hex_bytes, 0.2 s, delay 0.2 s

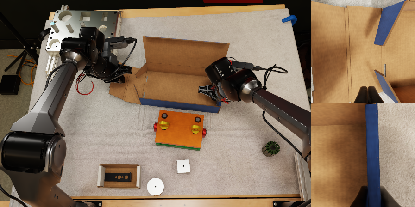R 157 815 357, 5 94 34, 99 0 -15, 8. L -159 758 391, 35 93 12, 93 -34 -12, 0. Camera 853, -6 93 37, 100 7 0

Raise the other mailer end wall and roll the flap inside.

800800800800800800FFF83F6F77F180587B7F7FFF
